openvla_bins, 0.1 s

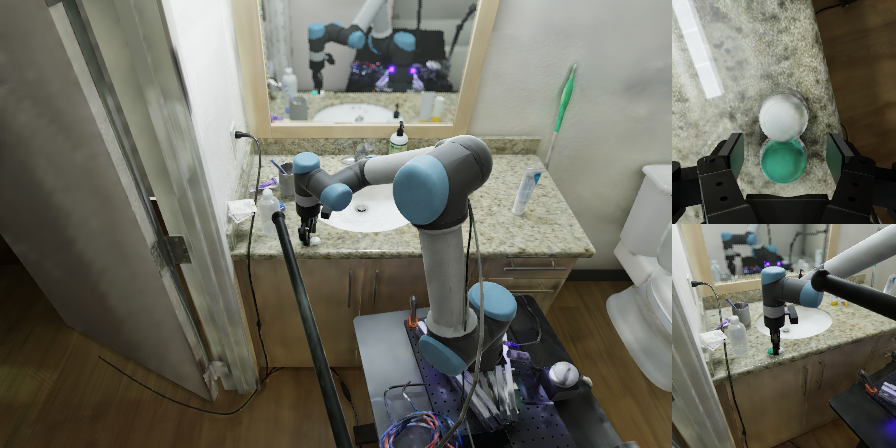R -85 38 1388, -1 72 69, -26 66 -70, 55. Camera 1015, 1 -73 -69

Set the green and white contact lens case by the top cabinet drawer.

128 128 128 128 128 128 165
